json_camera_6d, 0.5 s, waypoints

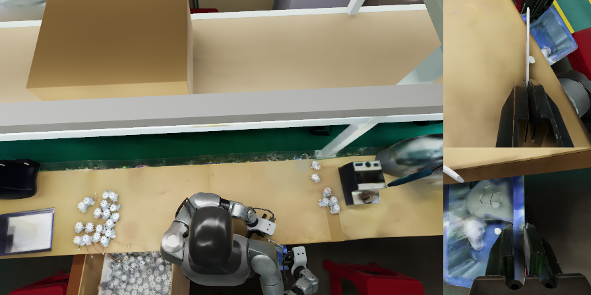R 275 462 1097, -28 -22 93, 96 3 29, 8. L 174 368 1066, 49 69 53, -48 72 -50, 2. Camera 1141, -1 -33 -94
{"right": {"position": [0.275, 0.462, 1.097], "rotation": [0.092, -0.975, -0.201, 0.955, 0.030, 0.294], "gripper": 0.008}, "left": {"position": [0.174, 0.368, 1.066], "rotation": [0.729, 0.014, -0.685, -0.480, 0.723, -0.496], "gripper": 0.002}}

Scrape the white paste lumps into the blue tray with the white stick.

{"right": {"position": [0.276, 0.461, 1.097], "rotation": [0.093, -0.975, -0.200, 0.955, 0.031, 0.294], "gripper": 0.000}, "left": {"position": [0.175, 0.368, 1.065], "rotation": [0.724, 0.008, -0.690, -0.471, 0.737, -0.485], "gripper": 0.000}}
